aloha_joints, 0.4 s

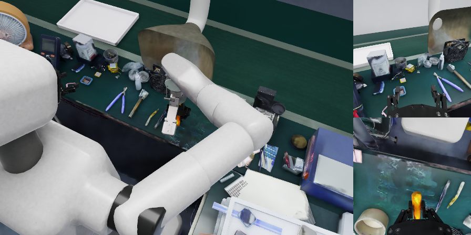R joints 86 25 -107 -82 -22 -42 61, 427 -105 64, 0 0 -100, -21 98 0, 19. L joints 52 32 -26 -122 -35 3 -16, 362 329 139, 93 -26 -27, -28 -96 -3, 70. Camera -62 -342 966, 46 23 -86, 43 -90 -1
[0.912, 0.562, -0.458, -2.134, -0.610, 0.061, -0.287, 1.00, 1.495, 0.442, -1.861, -1.430, -0.377, -0.741, 1.069, 0.27]

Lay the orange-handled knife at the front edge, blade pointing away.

[0.912, 0.562, -0.458, -2.134, -0.610, 0.061, -0.287, 1.00, 1.523, 0.298, -1.833, -1.397, -0.211, -0.583, 1.197, 0.00]
